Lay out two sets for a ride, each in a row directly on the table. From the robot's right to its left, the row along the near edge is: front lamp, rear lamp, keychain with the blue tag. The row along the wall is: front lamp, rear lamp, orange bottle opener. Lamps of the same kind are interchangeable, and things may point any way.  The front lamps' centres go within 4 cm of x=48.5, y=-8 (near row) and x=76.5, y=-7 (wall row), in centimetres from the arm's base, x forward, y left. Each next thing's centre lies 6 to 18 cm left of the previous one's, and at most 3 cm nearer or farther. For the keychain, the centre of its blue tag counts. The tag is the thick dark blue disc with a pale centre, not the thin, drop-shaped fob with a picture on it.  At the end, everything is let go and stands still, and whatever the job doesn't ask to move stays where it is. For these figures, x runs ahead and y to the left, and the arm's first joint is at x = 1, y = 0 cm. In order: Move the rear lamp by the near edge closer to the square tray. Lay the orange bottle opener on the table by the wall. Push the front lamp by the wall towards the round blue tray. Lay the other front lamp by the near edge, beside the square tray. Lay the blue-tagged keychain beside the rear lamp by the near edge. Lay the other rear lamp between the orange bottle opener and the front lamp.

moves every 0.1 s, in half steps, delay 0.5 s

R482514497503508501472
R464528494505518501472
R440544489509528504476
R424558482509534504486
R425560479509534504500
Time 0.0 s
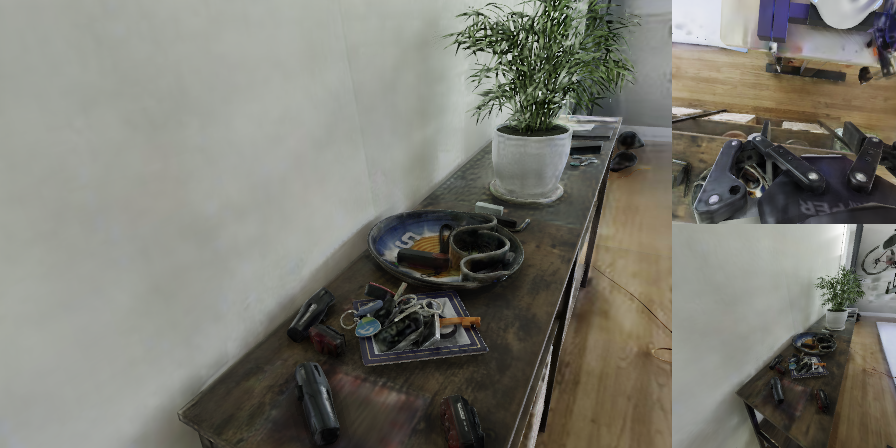C525 R593537343523597492454504411088e660429272

R425564479508536505500
R423564480509540507500
R428560480509538507500
R425562479508538505500
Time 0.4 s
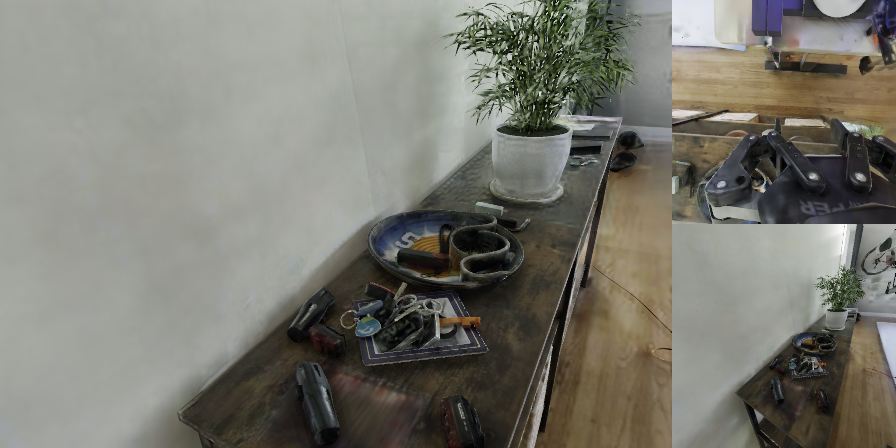C525 R587540343521598493445506416060e656428274

R422562479508540505500
R426558481506538506500
R422558481506540506500
R418560484506540506500
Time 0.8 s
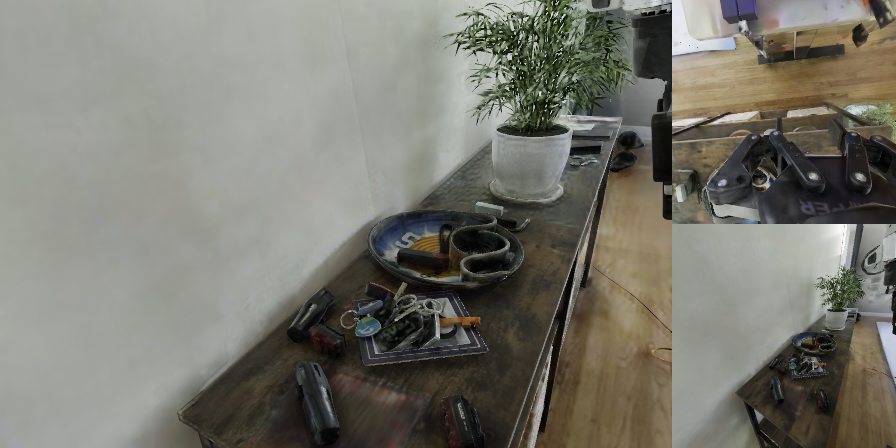C525 R577549341518598495432508427060e648427279

R421556484506538506500
R419558481504538507500
R417560482504540507500
R422558481504538507500
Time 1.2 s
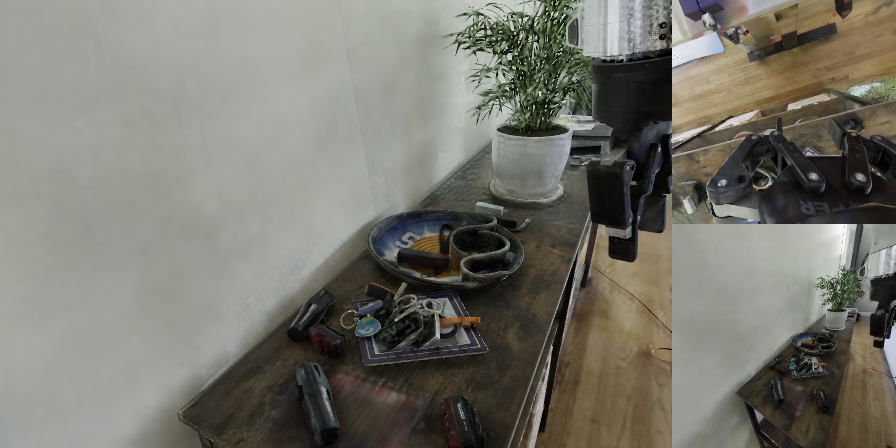C525 R567557339514599496420509441060e640426284

R422560481504540507500
R420564482504540507500
R425560484503538505500
R426564486503538505500
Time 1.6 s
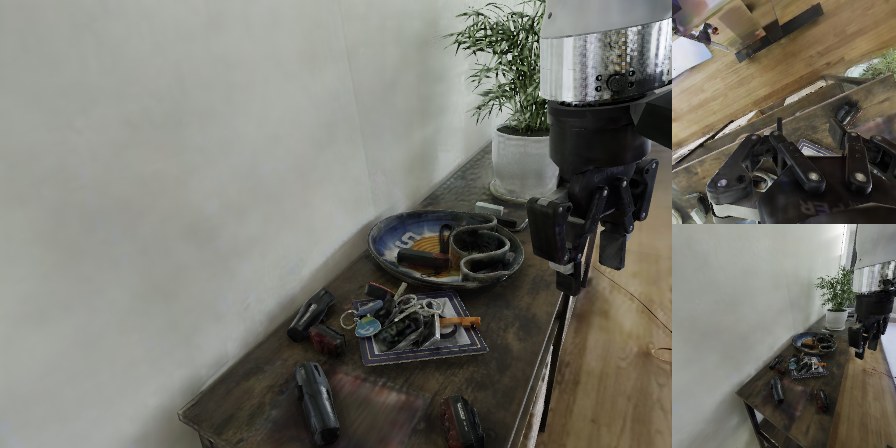C525 R556565337510599498410508456060e630427290

R433564489503536505500
R439560492505532504500
R452550494505526504500
R459542494504522502500
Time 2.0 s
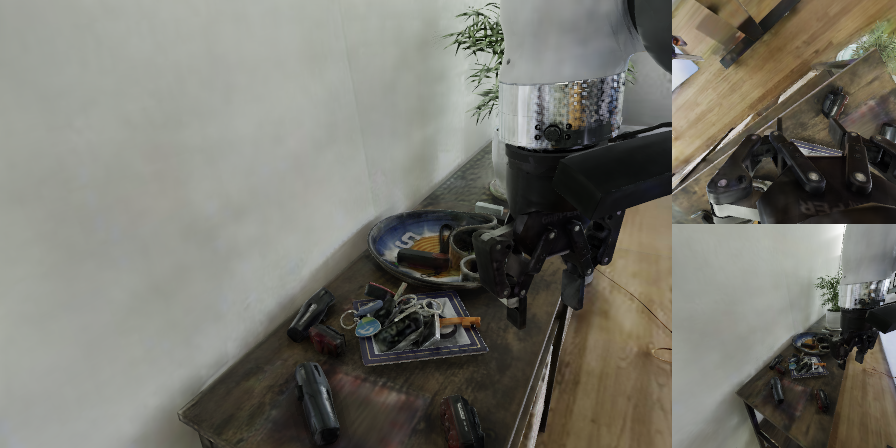C525 R545573334506600498403505474060e621430296

R467536496504518502500
R474530499504516502500
R479526501504514502500
R483522503503512501500
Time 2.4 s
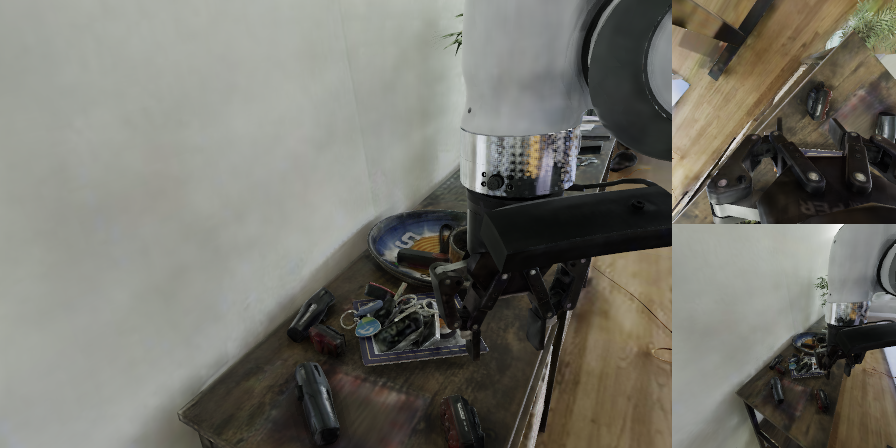C525 R536581333503600498401503490060e612433301

R486520504503510501500
R488518503503510501500
R488518503504510502500
R491516501504508502500
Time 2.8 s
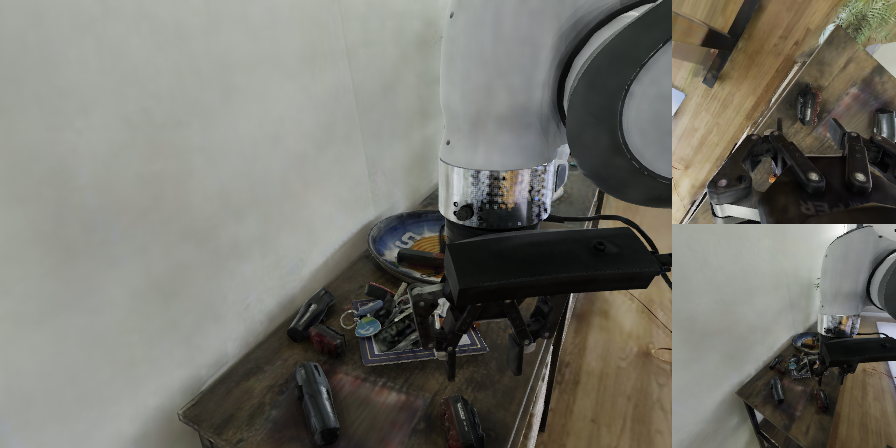C525 R532586331501600498400501498060e607436304

R495512503504506500500
R499508503
R500504504
R502502503
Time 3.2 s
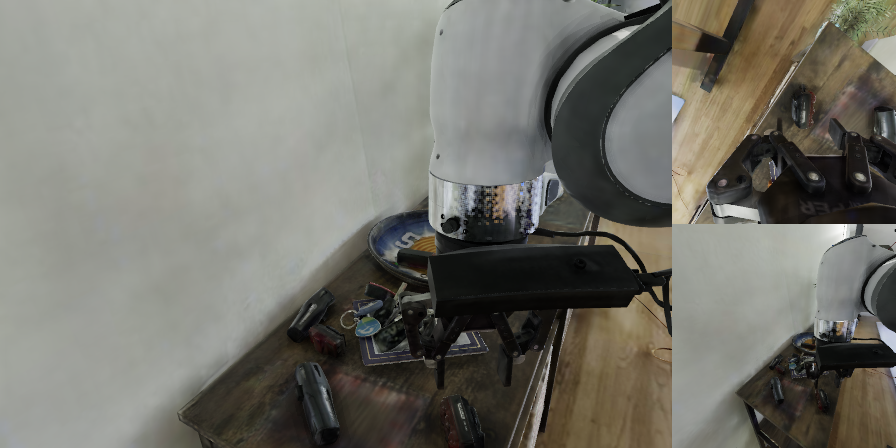C525 R529588331500600498400500503060e604438305

R502502503
hold
hold
hold
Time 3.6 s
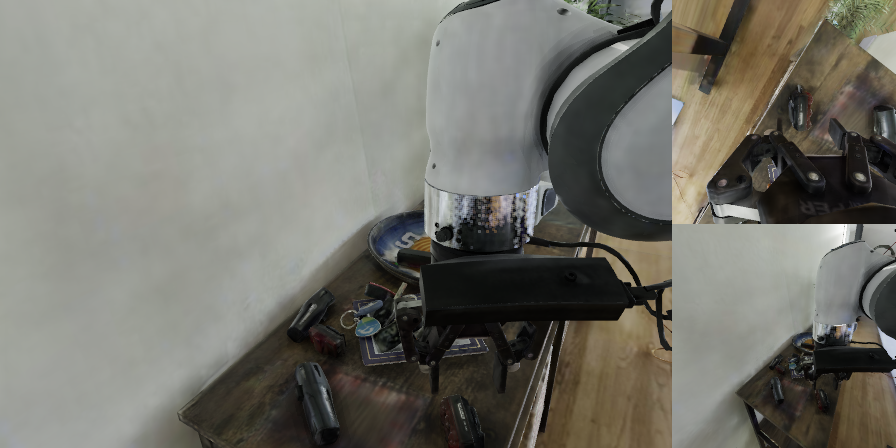C525 R529589331500600499400500505060e603439305

hold
hold
hold
R498526501
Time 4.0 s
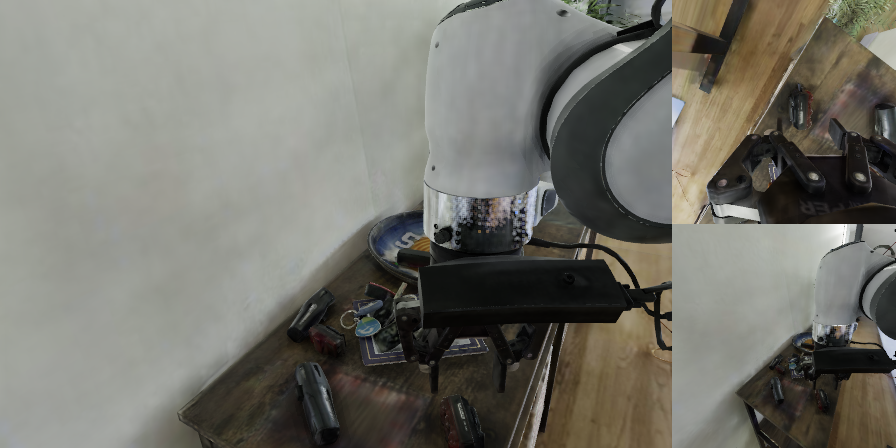C525 R529589332501600500400501505060e603439305

R498550501
R498570501
R498582501
R497576502
R492564502
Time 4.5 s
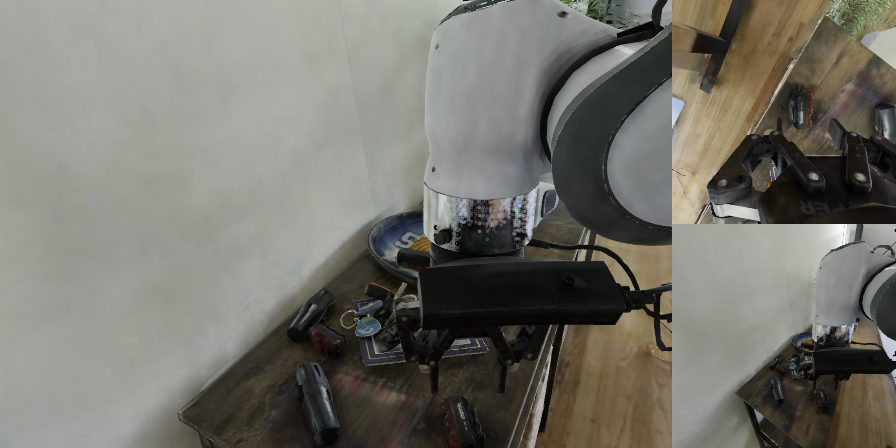C525 R529590332500600500400500506060e601440306

R492548502
R492536502
R492522502
R495510503
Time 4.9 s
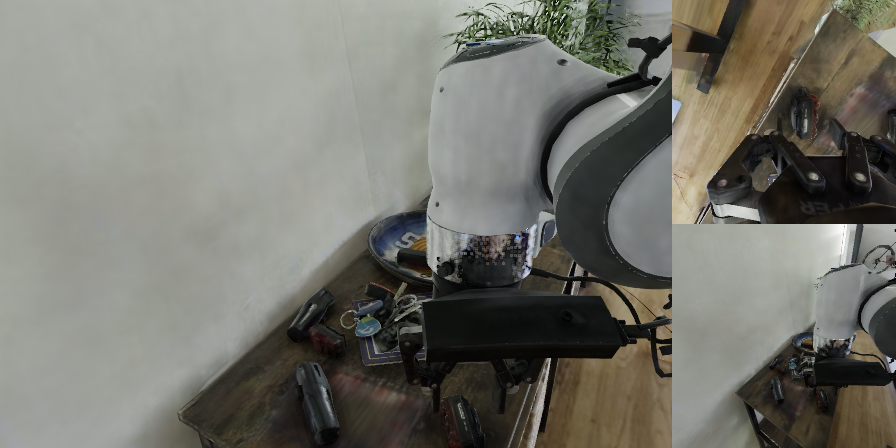C525 R529600332500600500400500505060e596444308

R497504502
hold
hold
hold
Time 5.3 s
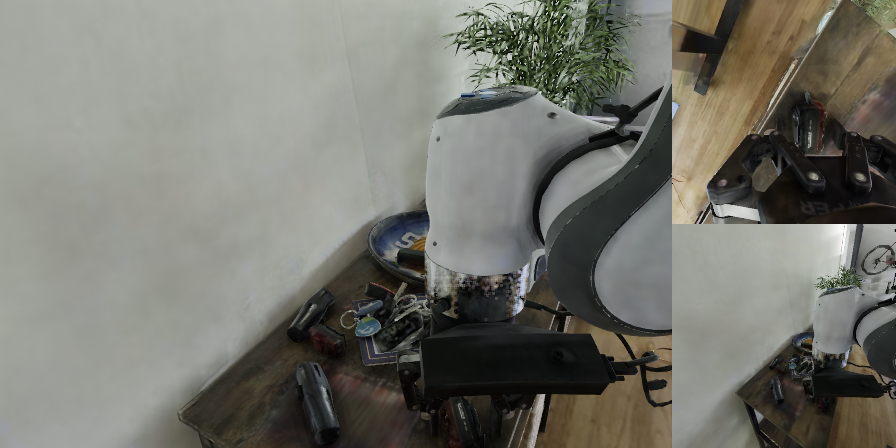C525 R529606332500600500400500505060e592448310

R498498501500500500460
R498498501500500500460
R500500500500500500460
R500500500500500500460
R502500499500500500462
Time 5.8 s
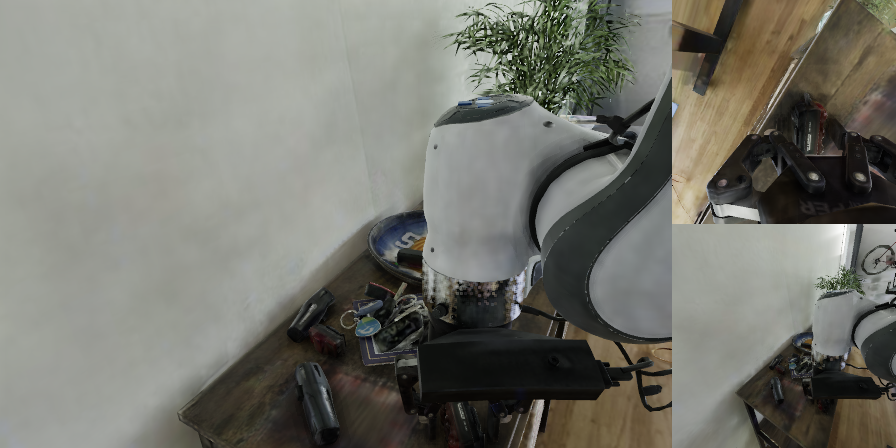C525 R529607332500600500400500505060e591449311

R502500499500500500462
R502500499500500500462
hold
hold
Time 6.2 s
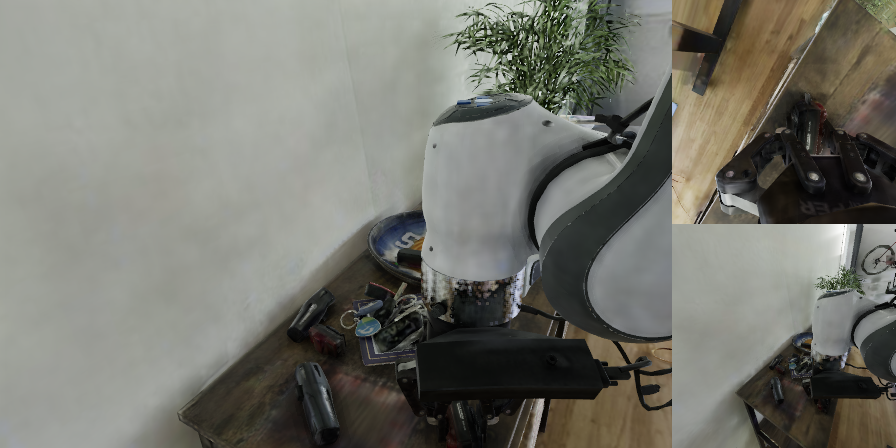C525 R528607332500600500400500505038e591449311

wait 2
R502486499
R502474499
R502452499
R502430499
R505436497
R510448494
R514464489
R515478486
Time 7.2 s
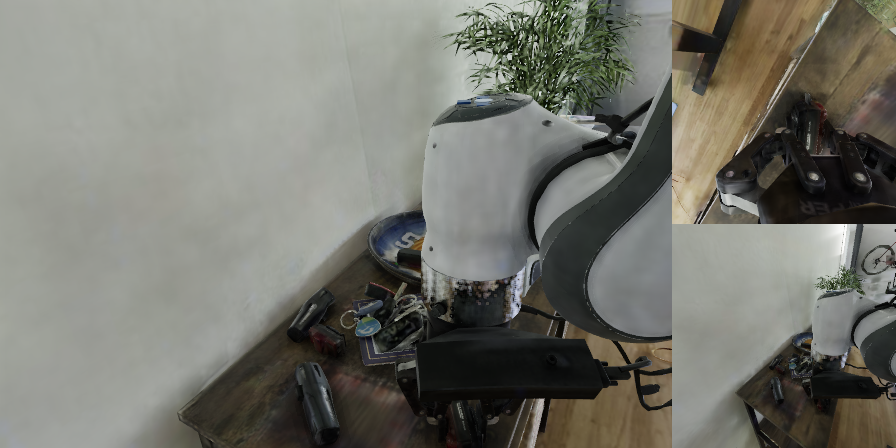C525 R528606332500600500400500505038e592448310

R513482487
R510484489
R506486494
R504490500
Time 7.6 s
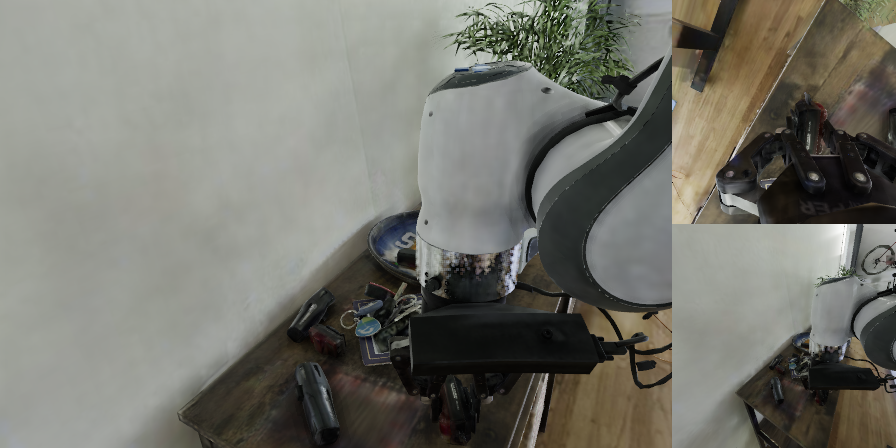C525 R527600334499600502400499505038e594445309

R502496503
hold
R499504503
R497504499
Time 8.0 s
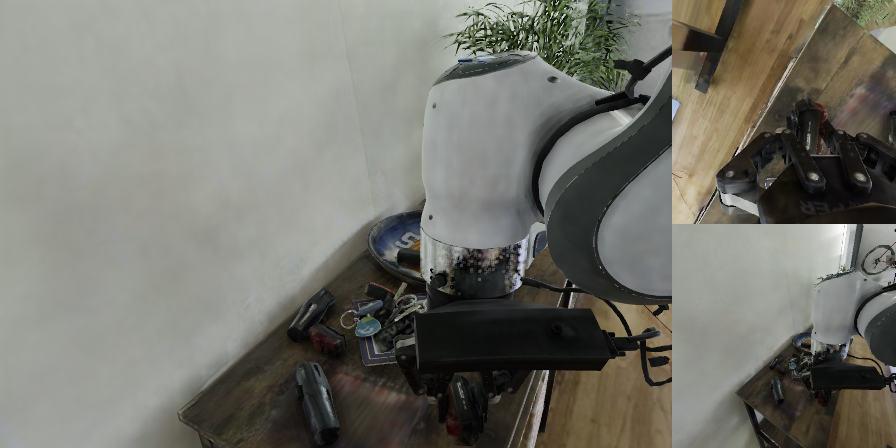C525 R528599332500600501400500506038e596444308

R497504499
R497504499
R496504500
R496504500
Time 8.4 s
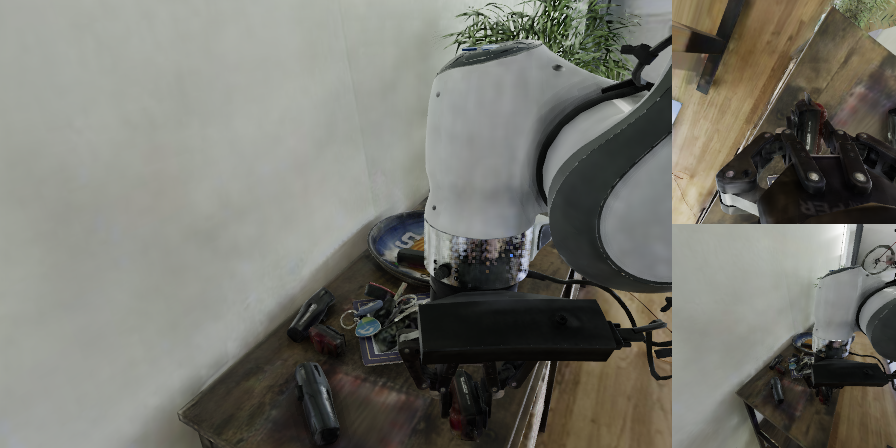C525 R529598332500600500400500506038e597443308

R496504500
R496504500
R496504500
R496504500
R496504500
R496504500
R496504500
R496502500
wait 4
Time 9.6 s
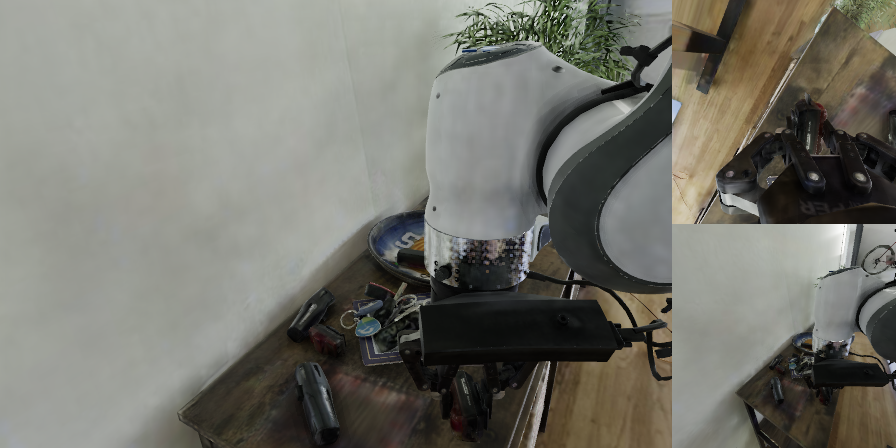C525 R529598332500600500400500505038e597443308

hold
R509500511500486500490
R517500525500472500490
R526500536500460500490
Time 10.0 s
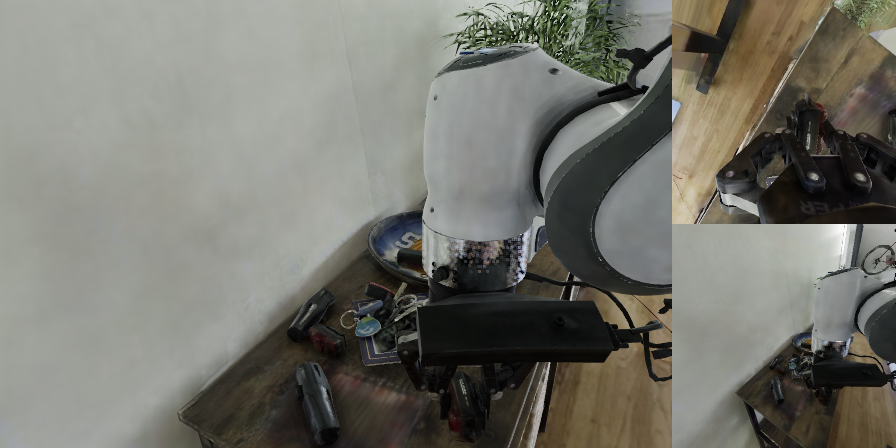C525 R528598332500600500400500505038e597444308

R532502546500454500490
R536502549500452500490
R539504546500450500490
R539504542500448500490
R538506540501448502490
R535514535501460502490
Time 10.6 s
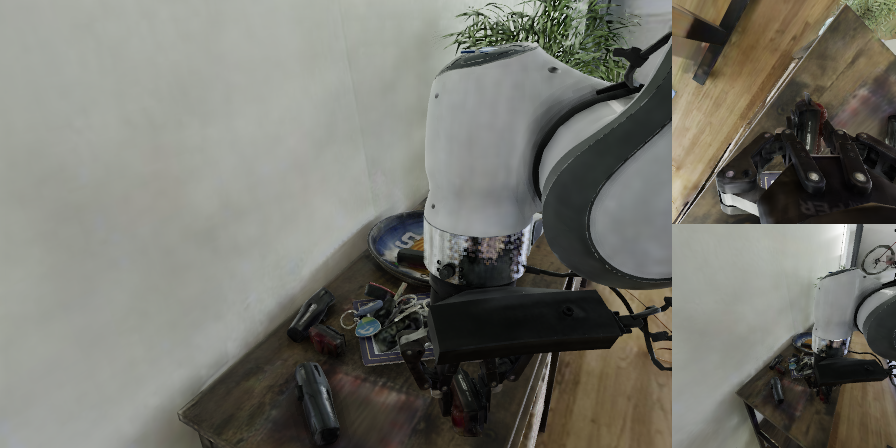C525 R530598335500600500401500490038e597444310

R530520531501472502490
R525520522503484501490
R516524511503490501490
R511522507503492501490
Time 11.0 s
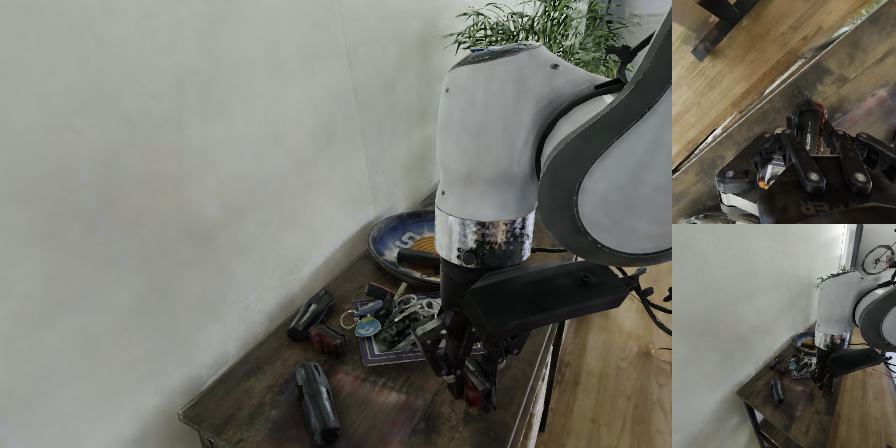C525 R534599342501600499406500466038e599444314

R509522507503494501490
R508520509
R507520512
R505520513
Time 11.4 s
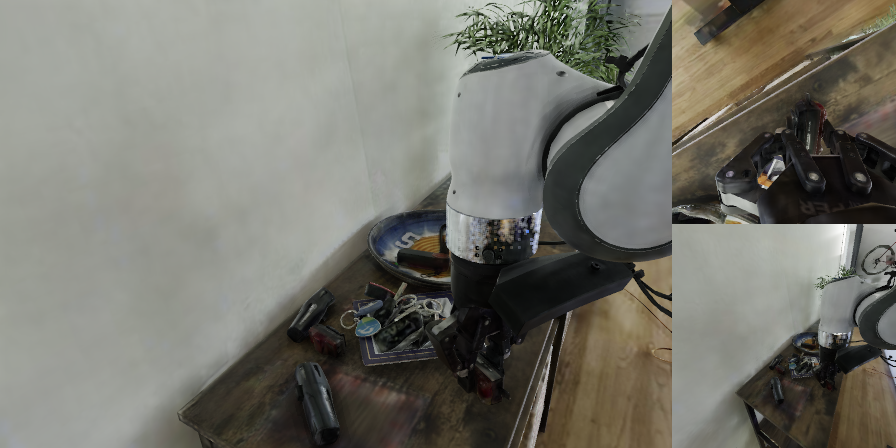C525 R537601345501600499410500457038e600445317

R504518514
R504514514
R503508512
R503504512503498501517
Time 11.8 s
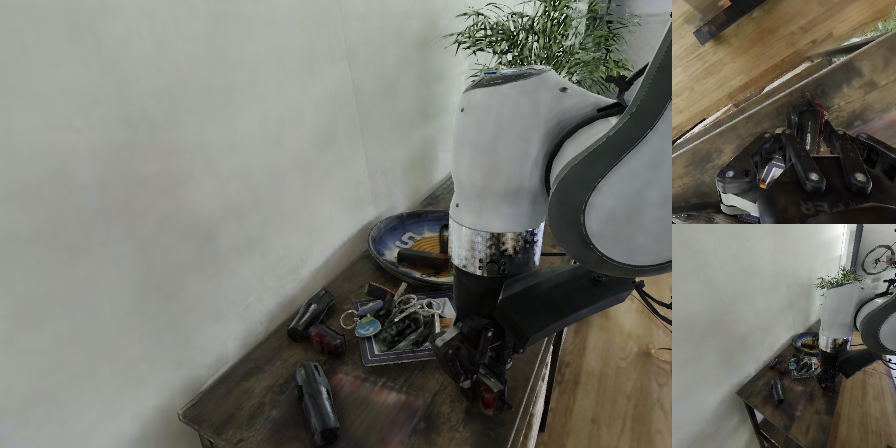C525 R538604344501600498410500456038e599447318

R503502512504498500517
R503500512504498500517
R504500511504498500510
R505502509
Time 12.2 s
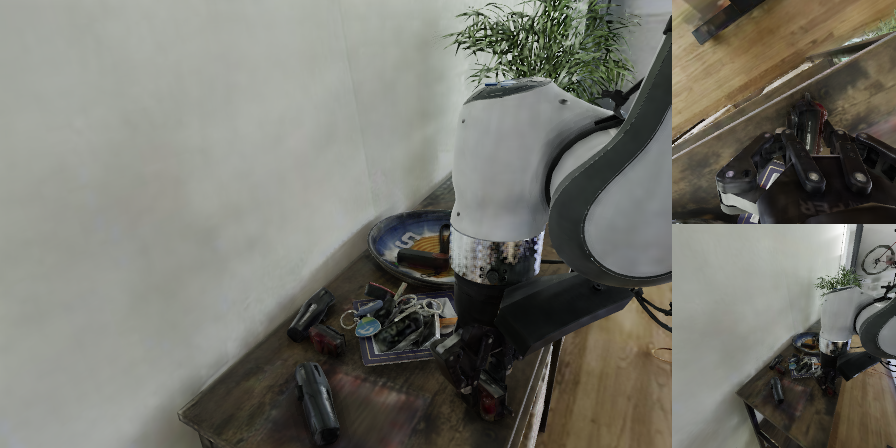C525 R538606345500600498410500456038e598448319

R503502505
hold
hold
hold
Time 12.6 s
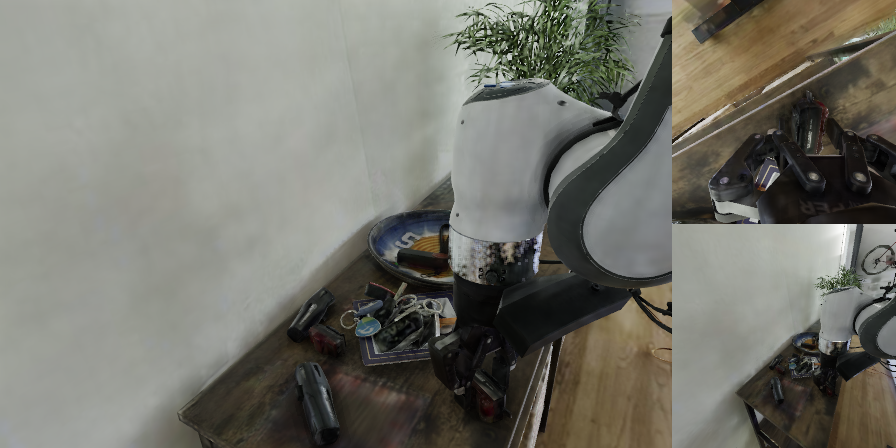C525 R538606345500600499411500455055e597448320

hold
hold
hold
hold
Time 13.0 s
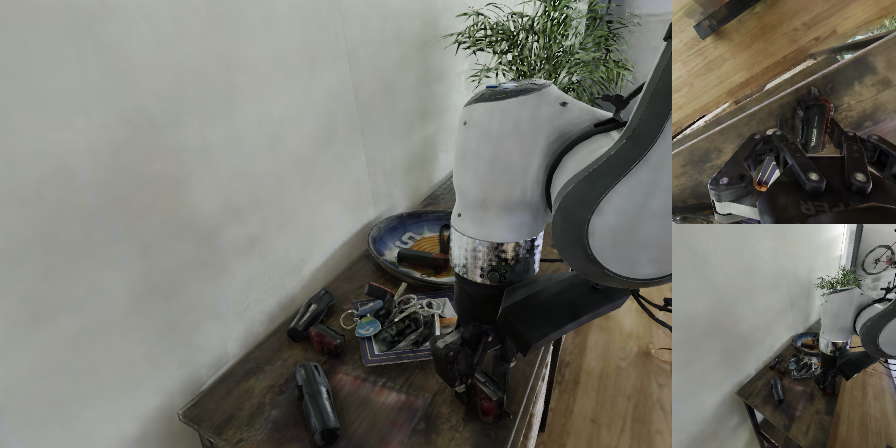C525 R538607346501600500411500455055e597448320

hold
hold
R502480499
R502462499
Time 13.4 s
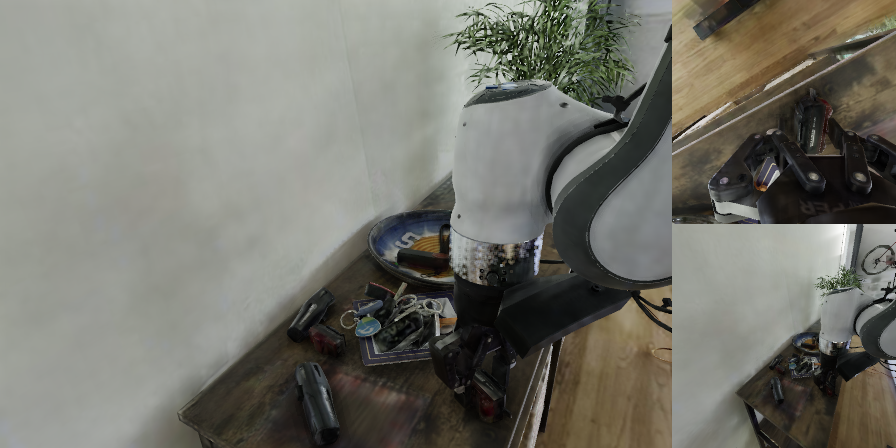C525 R538607346501600500410501455055e598448319

R502432499
R503406498
R510398501498490501500
R516402504498480501500
R525420518497466502481
R528436528498456504481
R529452536498450504485
R526462540498446504500
